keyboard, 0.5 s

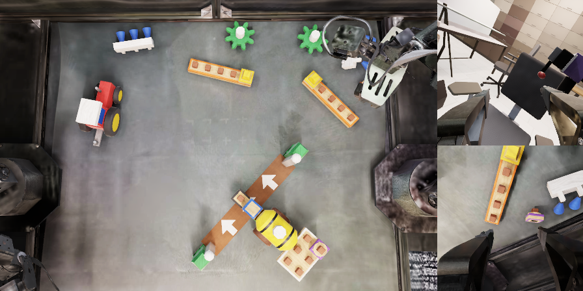R 307 732 223, -2 100 -1, 46 1 89, 52. L -274 656 -329, 51 -15 -85, -78 -51 -37, 64. Camera 861, 0 99 12, 100 1 0

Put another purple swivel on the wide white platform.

R> d29 f32 w14 e6 z2
